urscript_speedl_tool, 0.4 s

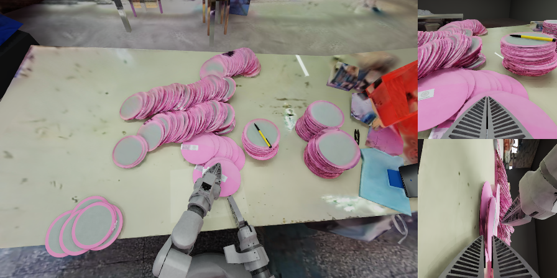R 108 741 81, -30 21 93, -7 -98 19, 12. L 56 715 222, 35 50 79, 91 0 -40, 0. Base. Camera 777, 2 89 45, 100 -2 0

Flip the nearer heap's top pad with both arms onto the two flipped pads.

speedl(in_tool([0.001, 0.006, 0.023, 0.00, 0.00, 0.00]), a=5) # right
rq_move(229) # right
speedl(in_tool([-0.007, -0.003, 0.002, 0.00, 0.00, 0.00]), a=5) # left
rq_move(255) # left
set_base([0.000, 0.000, 0.000])
